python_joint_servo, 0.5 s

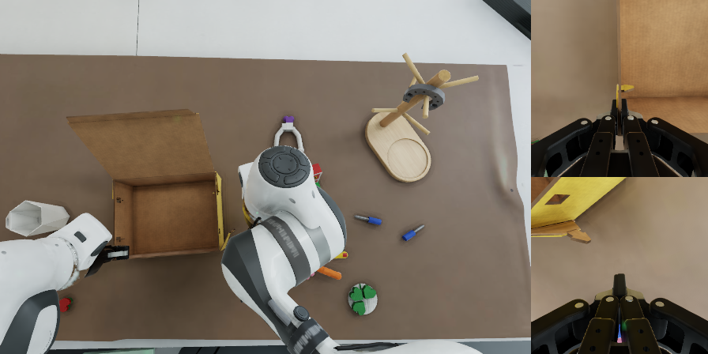R joints 34 20 3 -102 15 113 -31, 440 10 76, -27 13 -95, 84 -45 -30, 0. L joints 0 -25 -15 -151 -8 128 -9, 385 337 83, -1 0 -100, 7 -100 0, 6. Camera 462 0 751, 15 -2 -99, 1 -100 2
right.servo_j([0.599, 0.346, 0.047, -1.784, 0.261, 1.978, -0.541])
right.gripper.move(0.000)
left.servo_j([0.007, -0.430, -0.260, -2.643, -0.133, 2.236, -0.154])
left.gripper.move(0.006)

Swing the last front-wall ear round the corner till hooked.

right.servo_j([0.605, 0.364, 0.066, -1.747, 0.301, 1.960, -0.536])
left.gripper.move(0.000)
